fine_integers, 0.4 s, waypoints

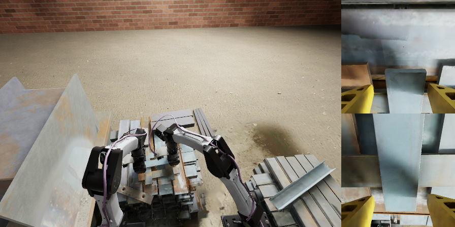R 334 29 37, -2 1 -100, 99 14 -1, 59. L 306 205 30, -2 -1 -100, 99 12 -2, 59. Camera -110 63 858, 70 -4 -71, -7 -100 -1
33369,2856,3706,-20482,-23607,90,5875,30627,20525,2953,-20744,-23477,346,5872

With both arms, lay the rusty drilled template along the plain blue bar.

32193,3311,8159,-21082,-23257,176,5860,30291,21412,6996,-21215,-23137,82,5866
